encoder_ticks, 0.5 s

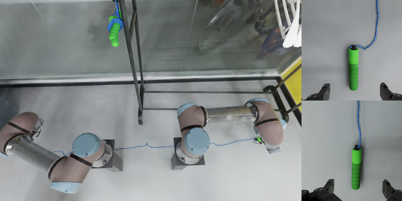R joints 5 4 52 -165 -91 5, 194 -1071 150, 0 -34 -94, 100 0 0, 87. L joints 155 4 52 -164 -82 -23, 196 1074 150, 0 34 -94, -100 1 0, 87. Camera -196 -41 1506, 50 -1 -87, -3 -100 -1
2101,2099,2639,167,1011,2105,87,3808,2098,2638,183,1119,1785,87

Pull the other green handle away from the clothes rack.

2102,2096,2640,166,1012,2105,87,3808,2093,2644,180,1119,1786,88
